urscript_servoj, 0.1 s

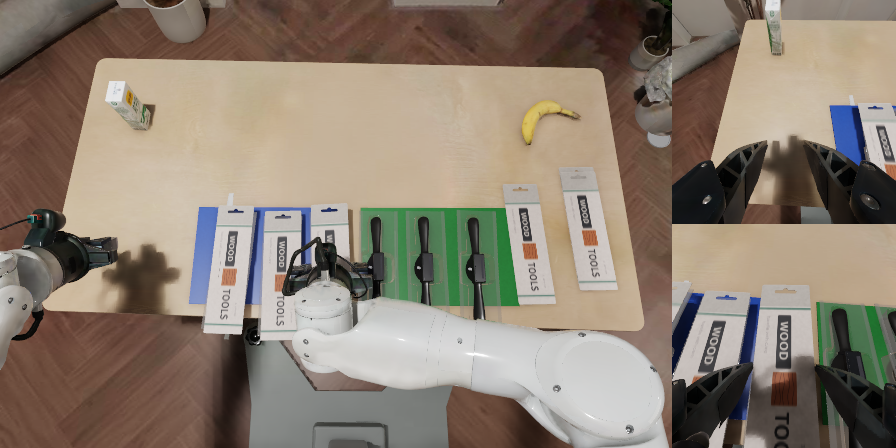R joints -15 -79 -16 -89 132 3 -70, 447 64 53, 51 3 -86, 11 -99 3, 73. L joints 10 -2 6 -96 -101 43 15, 450 470 140, 50 3 -86, 6 -100 0, 42. Camera 293 32 854, 29 3 -96, 7 -100 -1
servoj([-0.2562, -1.3774, -0.2720, -1.5561, 2.2970, 0.0456, -1.2145]) # right
rq_move(18) # right
servoj([0.1702, -0.0305, 0.1002, -1.6721, -1.7579, 0.7440, 0.2577]) # left
rq_move(120) # left

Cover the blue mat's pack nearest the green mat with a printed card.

servoj([-0.2658, -1.3815, -0.2788, -1.5470, 2.2900, 0.0401, -1.2080]) # right
rq_move(40) # right
rq_move(119) # left
